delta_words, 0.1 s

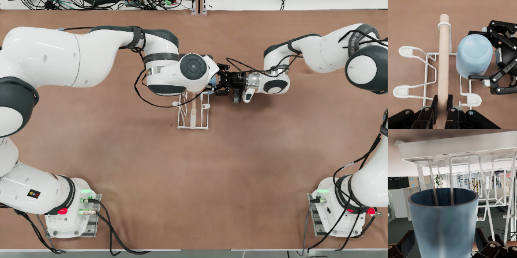R 52 918 578, -100 -4 7, -6 -7 -100, 88. L 5 867 492, 2 94 35, 100 0 -5, 16. Camera 1041, 0 94 35, 100 0 0

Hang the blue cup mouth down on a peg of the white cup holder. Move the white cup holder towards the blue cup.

R up 3 near 1 tipaway 0 open 1 L left 1 down 3 near 3 tipaway 0 close 16
